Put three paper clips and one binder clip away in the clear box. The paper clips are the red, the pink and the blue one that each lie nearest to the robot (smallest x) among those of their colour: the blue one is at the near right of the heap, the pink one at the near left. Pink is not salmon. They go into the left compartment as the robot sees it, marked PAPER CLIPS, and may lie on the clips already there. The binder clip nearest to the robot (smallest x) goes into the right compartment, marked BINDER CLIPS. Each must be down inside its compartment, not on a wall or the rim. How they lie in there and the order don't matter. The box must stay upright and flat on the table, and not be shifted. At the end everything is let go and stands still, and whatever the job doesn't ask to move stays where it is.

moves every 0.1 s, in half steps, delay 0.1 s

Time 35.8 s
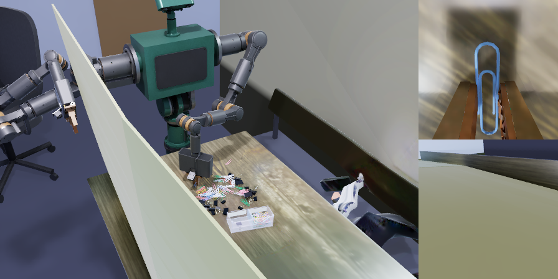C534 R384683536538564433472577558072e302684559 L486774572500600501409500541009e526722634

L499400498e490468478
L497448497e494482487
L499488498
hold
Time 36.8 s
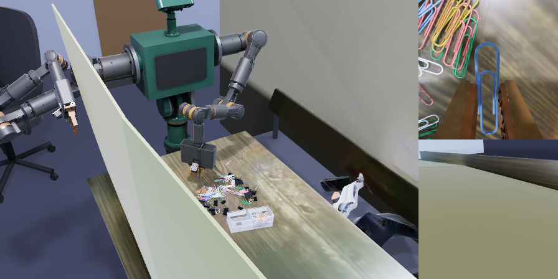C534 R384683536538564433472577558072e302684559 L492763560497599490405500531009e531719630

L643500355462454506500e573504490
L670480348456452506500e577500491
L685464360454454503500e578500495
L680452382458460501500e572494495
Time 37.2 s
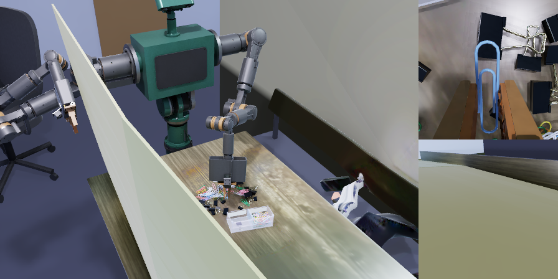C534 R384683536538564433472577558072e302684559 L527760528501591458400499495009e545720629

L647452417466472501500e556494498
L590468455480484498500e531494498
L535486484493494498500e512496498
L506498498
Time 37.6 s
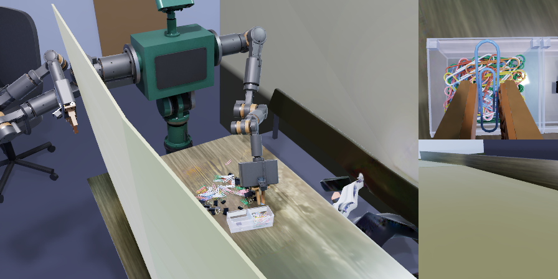C534 R384683536538564433472577558072e302684559 L548753516508583444402497481009e554719629

hold
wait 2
L502524499e499506504
L499568498e498518513
L499576503e497520516
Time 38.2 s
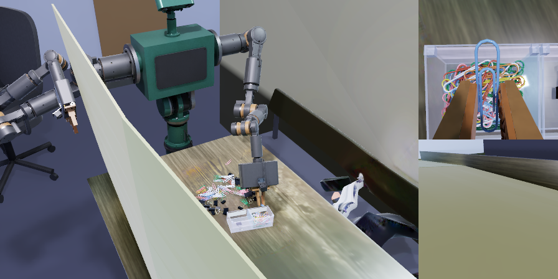C534 R384683536538564433472577558072e302684559 L548759515508582444402496481009e554720629

L500542506e499510509
L501510502
hold
hold
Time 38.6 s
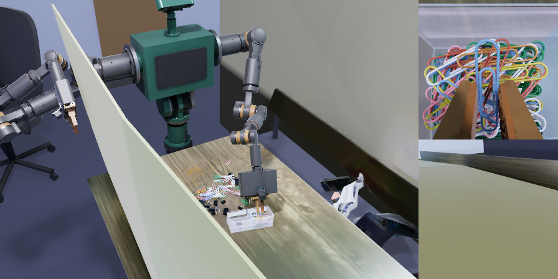C534 R384683536538564433472577558072e302684559 L548764516508583445402497481009e554722631

hold
hold
L498500501500500500510
L498500501500500500510
hold
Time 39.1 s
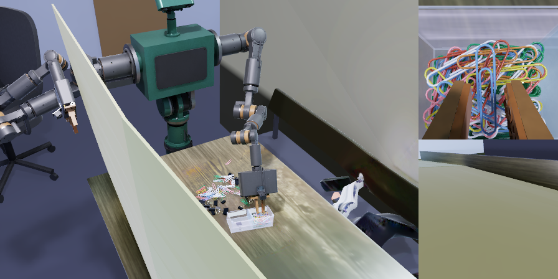C534 R384683536538564433472577558072e302684559 L548764516508583445402497481019e554722631

hold
hold
hold
L500494500
L500488500
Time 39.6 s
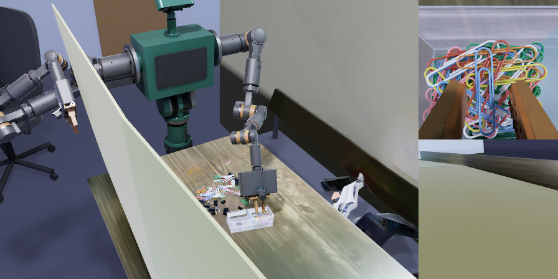C534 R384683536538564433472577558072e302684559 L548764516508583445402497481019e554722631

L500480500
L500474500
L499472498
L499480498
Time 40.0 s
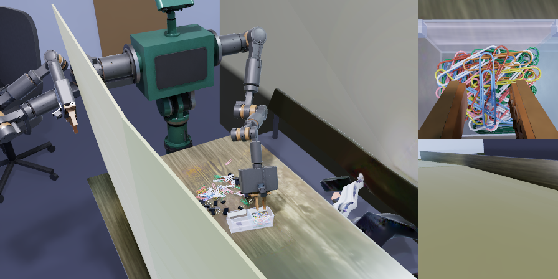C534 R384683536538564433472577558072e302684559 L548760516508583445402497481019e554721630

L500492500
hold
hold
hold
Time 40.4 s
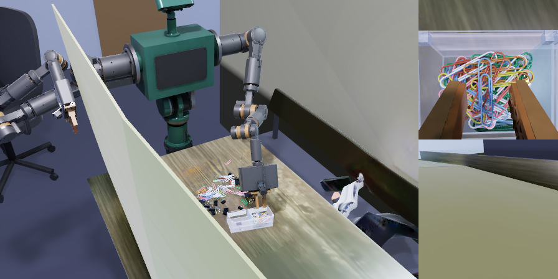C534 R384683536538564433472577558072e302684559 L548758516508583444402497481019e553721630

hold
L497502505502502499500e498500501
L487506517504508494500e489508506
L474510534507514489500e477520514
L463516553512520485500e465528522
L456518570515524482500e455534530
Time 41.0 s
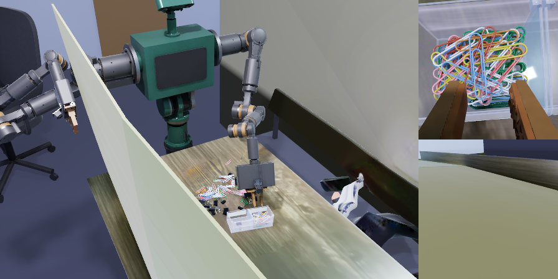C534 R384683536538564433472577558072e302684559 L544760523510585449401506491019e549725633

L450516584517528482500e450538538
L448514598520530483500e441540545
L452510609521532482500e436538549
L457508618525532485500e431534553
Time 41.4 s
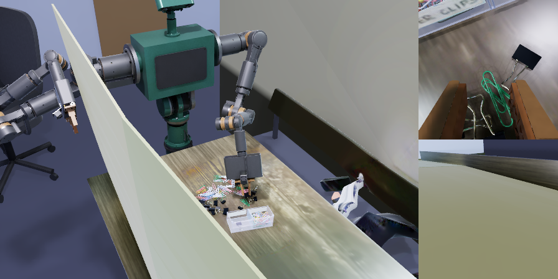C534 R384683536538564433472577558072e302684559 L534762544513590459404521517019e537732642

L463504629526530489500e428530556
L469500633526526495500e431524557
L475500637527524499500e431518557
L475498637528524503500e433512557
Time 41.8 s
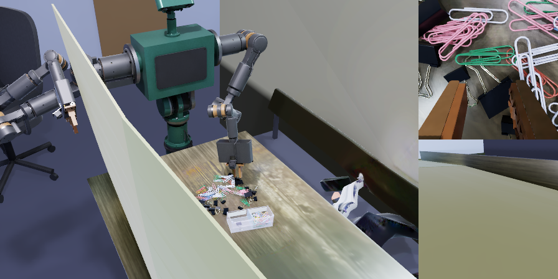C534 R384683536538564433472577558072e302684559 L528762573512596476411521541019e523737653

L479498632527520506500e439506550
L482496622524516509500e446502546
L480496610523514511500e452500539
L482496591518512511500e462498532
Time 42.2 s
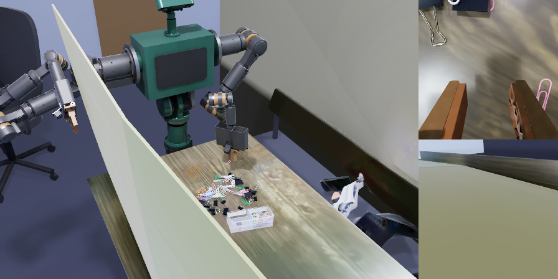C534 R384683536538564433472577558072e302684559 L525760600504600494418507556019e512738662

L486498566513508508500e472498524
L493498536506504506500e484498514
L496500514e494500506
hold
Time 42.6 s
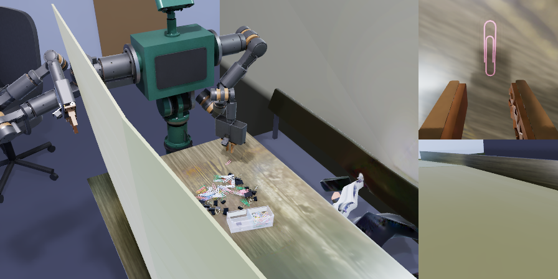C534 R384683536538564433472577558072e302684559 L523760609500600500420500560019e507738666

hold
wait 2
L502530499e505510515
L502586499500504500500e514528548
L500598506e515530556
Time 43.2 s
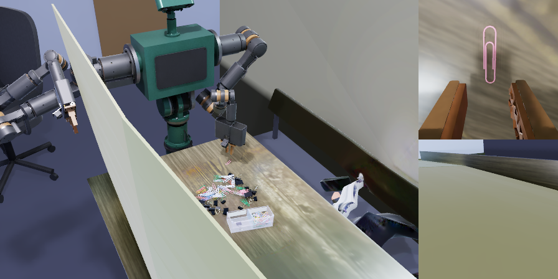C534 R384683536538564433472577558072e302684559 L523768608499600498421500561019e508739669

L499552511e508514529
L499512504
hold
hold
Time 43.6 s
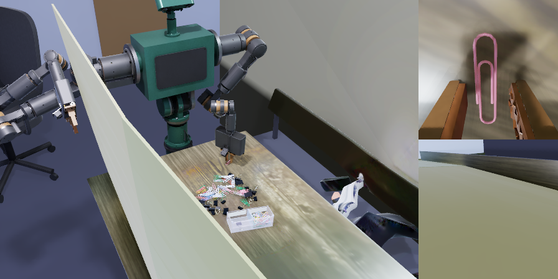C534 R384683536538564433472577558072e302684559 L523775609499600499421500561019e509742675

hold
L500504500e501500502
L500512500e502502506
L501514502e502502506
L501506502e501500502
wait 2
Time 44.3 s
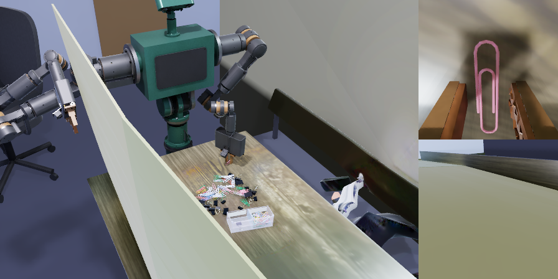C534 R384683536538564433472577558072e302684559 L523776609499600499421500561019e509742675

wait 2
L500502500500500500490
L500502500500500500490
L501502502
hold
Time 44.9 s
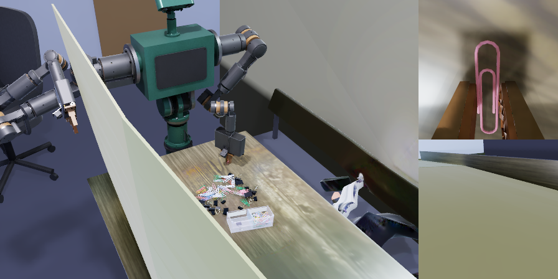C534 R384683536538564433472577558072e302684559 L522776609499600499421500561009e509742674

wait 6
L501470497e498492482
L501418497e490478453
L501410496e488474447
L499458496e495486474
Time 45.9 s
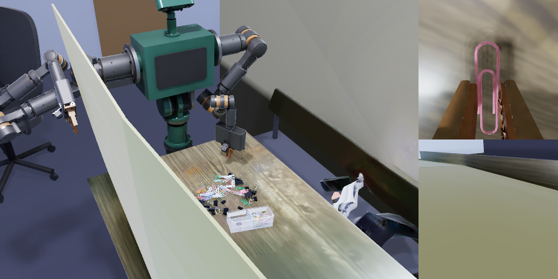C534 R384683536538564433472577558072e302684559 L523764610499600500421499561009e508740671

L499490498
hold
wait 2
L501500491e503500495
L507500470494496496500e511502490
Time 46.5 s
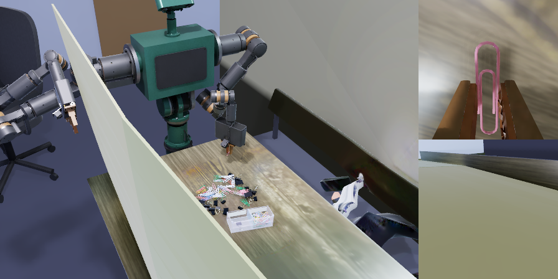C534 R384683536538564433472577558072e302684559 L523762609499600499421500561009e509739667

L512500441486492490500e522504484
L514502417480490486500e535506478
L519500394474488486500e545506470
L521496381470486485500e553504463
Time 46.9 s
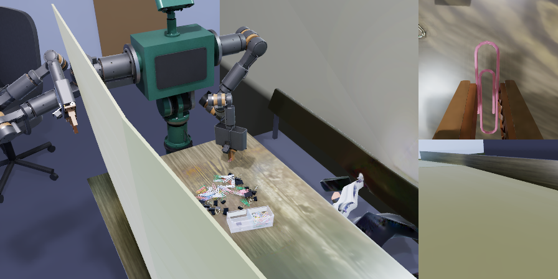C534 R384683536538564433472577558072e302684559 L525763591508598485417515553009e515739662

L523494368468484486500e561500456
L524492363465484491500e566496452
L524490359464484493500e571490449
L527488360465482495500e573484448
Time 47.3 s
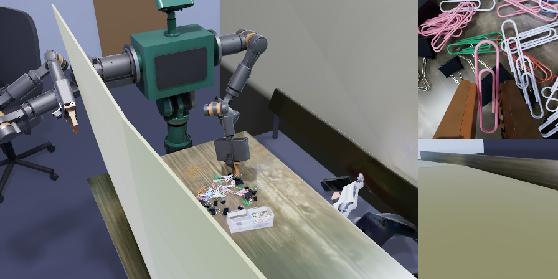C534 R384683536538564433472577558072e302684559 L529762561519590461413533535009e528739653

L533486366465482501500e573478448
L537484373466482505500e574474450
L546484385470482506500e571470453
L550482397473484509500e566466457
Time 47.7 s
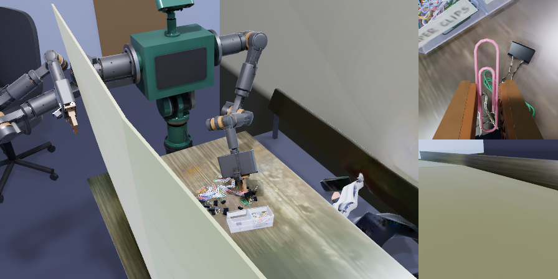C534 R384683536538564433472577558072e302684559 L536759534522579443408536514009e543734643

L550484409476484510500e559466463
L548482425479486511500e550468468
L542482442484490510500e542472475
L537486458489492506500e532478481
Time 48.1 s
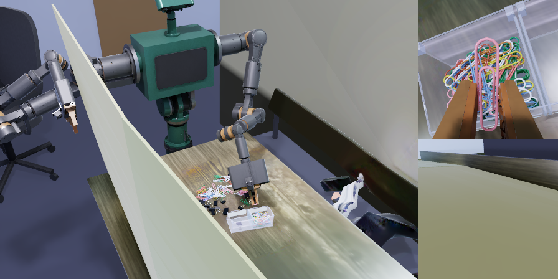C534 R384683536538564433472577558072e302684559 L545756517522571433404528499009e554728636

L521490476493494504500e515486489
L508496491e505496496
hold
hold
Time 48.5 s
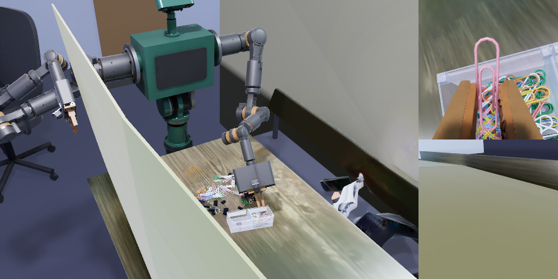C534 R384683536538564433472577558072e302684559 L548755514522569432404526496009e557726634

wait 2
L503516501e501504504
L504544501e501510510
L504548501e499510511
L503526503e499506504
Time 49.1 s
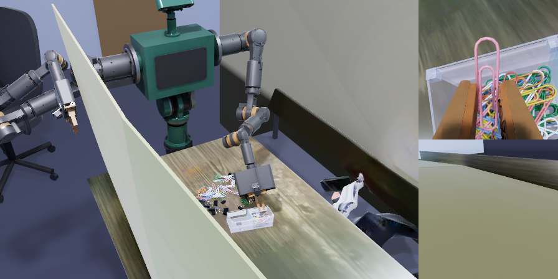C534 R384683536538564433472577558072e302684559 L549762514522569432404526495009e557727635

L501506502
hold
hold
hold
L500500500499500498510
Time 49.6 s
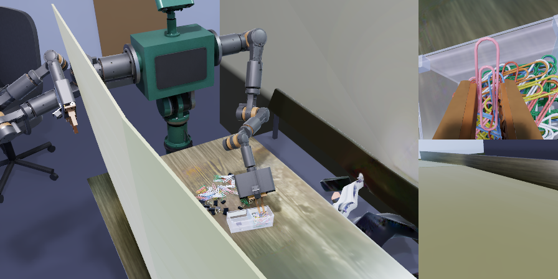C534 R384683536538564433472577558072e302684559 L549763514522570432404526495009e557727635

L500500500500500500510
hold
hold
hold
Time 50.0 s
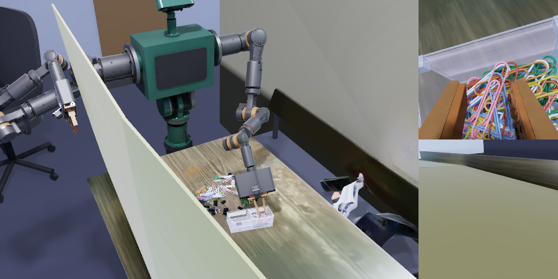C534 R384683536538564433472577558072e302684559 L549763514522569432404526495019e557727636

hold
L500506500
L500510500
L501508502
L500490500500500500526
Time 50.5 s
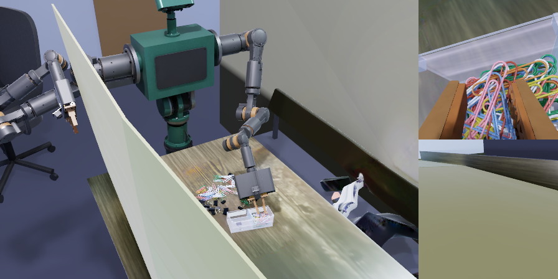C534 R384683536538564433472577558072e302684559 L549764514522569432404526495019e557727636

L500476500500500500526
L498472501500500500517
L500480500500500500505
L499492498
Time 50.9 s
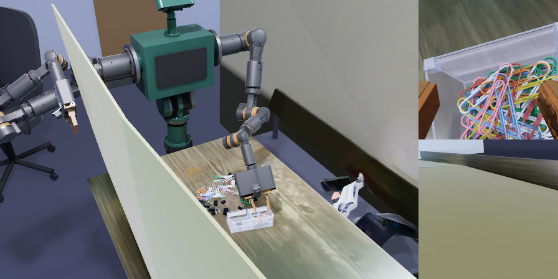C534 R384683536538564433472577558072e302684559 L549760514522570432404526495045e557727635

hold
hold
hold
L497488503503500501500e499496496
L486460515511502507500e495484485
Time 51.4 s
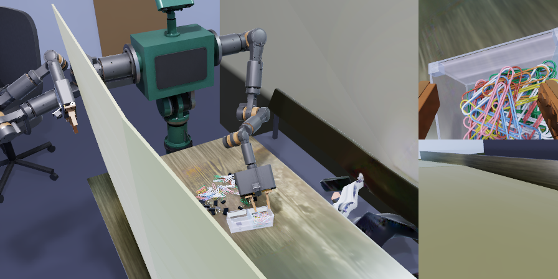C534 R384683536538564433472577558072e302684559 L549759515522570433404526495045e557726634

L469428527517506513500e490474476
L453412537520512516500e486466471
L451422542520516514500e487468473
L467444528511512509500e492480484
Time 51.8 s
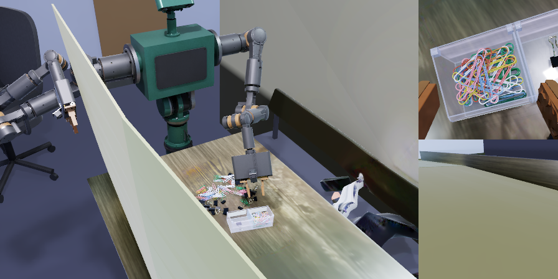C534 R384683536538564433472577558072e302684559 L541744523509582443402516507045e555721630

L488476508503504503500e497492492
L498494501
hold
hold
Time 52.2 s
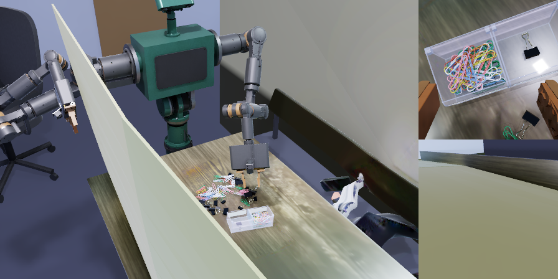C534 R384683536538564433472577558072e302684559 L539740524507583444401514509045e554719628

hold
hold
hold
hold
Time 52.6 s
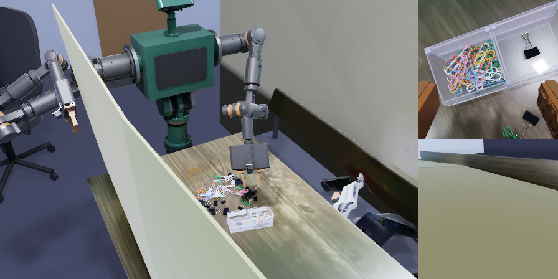C534 R384683536538564433472577558072e302684559 L539740524507583444401514509045e554719628

hold
hold
hold
hold
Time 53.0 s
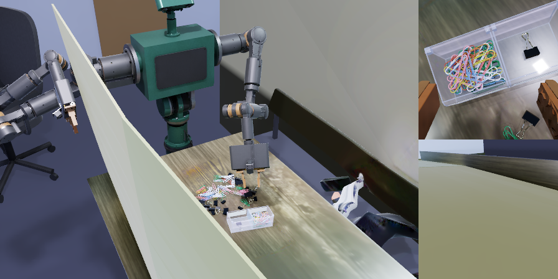C534 R384683536538564433472577558072e302684559 L539740524507583444401514509045e554719628

hold
hold
hold
hold
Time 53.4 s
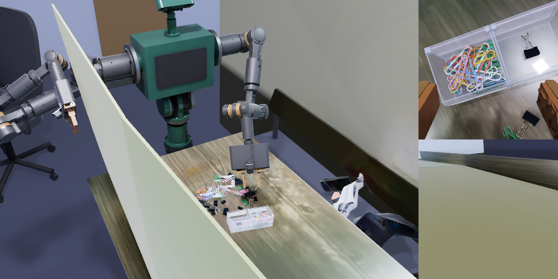C534 R384683536538564433472577558072e302684559 L539740524507583444401514509045e554719628

done
